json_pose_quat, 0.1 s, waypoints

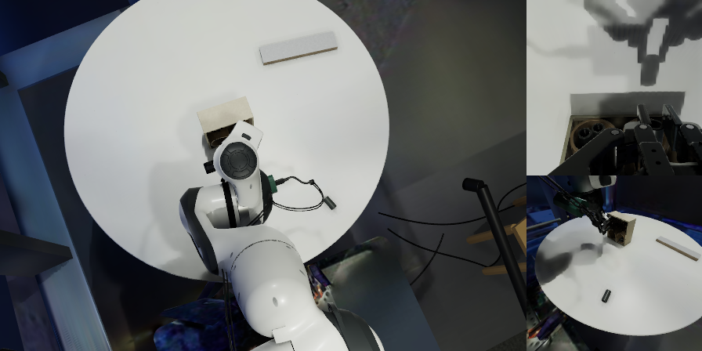R 549 -32 78, 32 0 -95, 5 100 2, 18. Camera 203 19 1212, 23 -10 -97, -38 -92 0
{"arm": {"position": [0.549, -0.032, 0.078], "rotation": [0.162, 0.027, 0.986, 0.004], "gripper": 0.018}}

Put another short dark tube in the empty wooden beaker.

{"arm": {"position": [0.565, -0.029, 0.030], "rotation": [0.167, 0.020, 0.986, -0.006], "gripper": 0.000}}
